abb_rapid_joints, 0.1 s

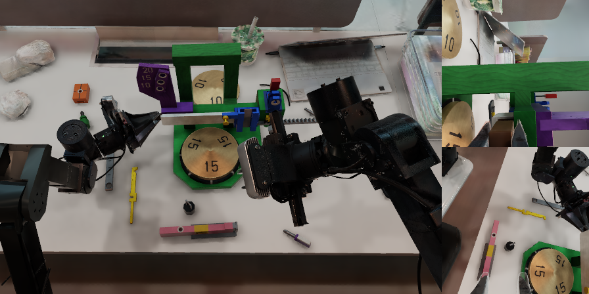R joints 31 95 109 -75 -41 -72, 255 -25 327, -5 75 -66, 92 29 26, 20. L joints 5 124 52 72 55 -88, 477 194 124, 64 -77 -1, 0 0 100, 14. Camera 17 -5 862, 48 4 -88, 11 -99 1
T_ROB_R: MoveAbsJ [30.7,94.7,108.8,-75.4,-41.5,-71.8], vmax, fine, tool0;
T_ROB_R: g_MoveTo 20.4;
T_ROB_L: MoveAbsJ [4.9,123.8,52.2,72.3,55.1,-88.2], vmax, fine, tool0;
T_ROB_L: g_MoveTo 14.4;

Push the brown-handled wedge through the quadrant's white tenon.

T_ROB_R: g_MoveTo 20.7;
T_ROB_L: MoveAbsJ [4.0,123.8,52.2,72.2,55.9,-88.1], vmax, fine, tool0;
T_ROB_L: g_MoveTo 0.0;
